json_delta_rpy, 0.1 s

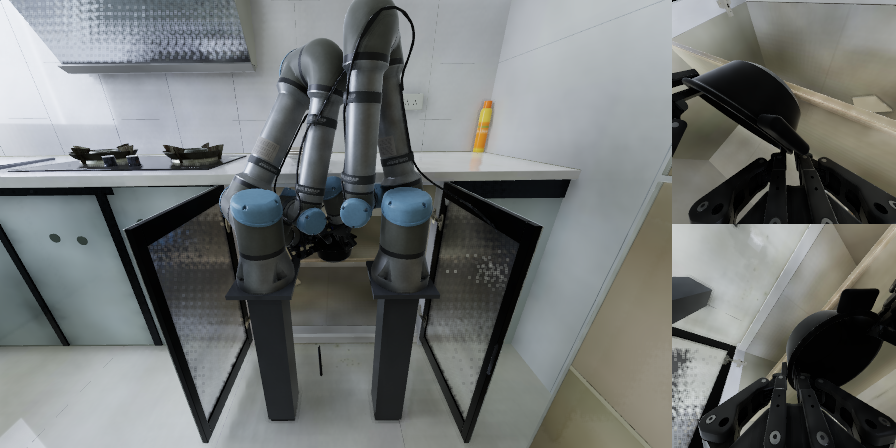R 289 -47 -306, 39 -15 -91, 78 58 24, 12. L 367 83 -309, 78 -39 -49, 9 84 -53, 15. Camera -559 -12 146, 93 0 -38, 0 -100 -1

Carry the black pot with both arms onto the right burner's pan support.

{"right": {"position": {"x": 1.2, "y": -3.7, "z": 3.6}, "rotation": {"roll": -1.2, "pitch": -0.3, "yaw": 0.2}, "grip": 0.01}, "left": {"position": {"x": 0.9, "y": -3.2, "z": 1.6}, "rotation": {"roll": -1.1, "pitch": -0.3, "yaw": 0.5}, "grip": 0.00}}
